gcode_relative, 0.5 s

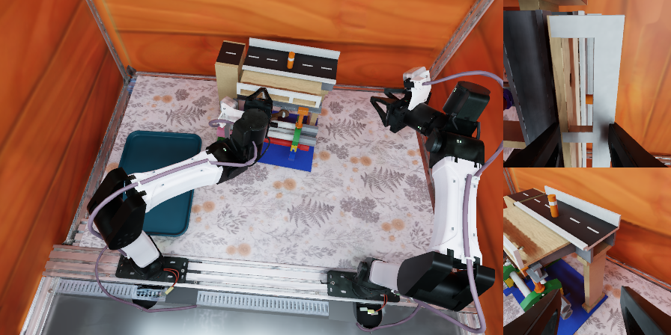R 391 -266 369, 76 58 -29, 61 -79 0, 44. L 413 24 316, 99 -11 -9, 9 -1 100, 36. Camera -135 19 940, 47 2 -88, 8 -100 2

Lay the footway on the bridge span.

T1 G91 G1 X0.0 Y0.0 Z0.0 A0.0 B0.0 C0.0 S45.1
T2 G91 G1 X-1.8 Y-3.0 Z-1.6 A-1.4 B-5.6 C-1.2 S0.0
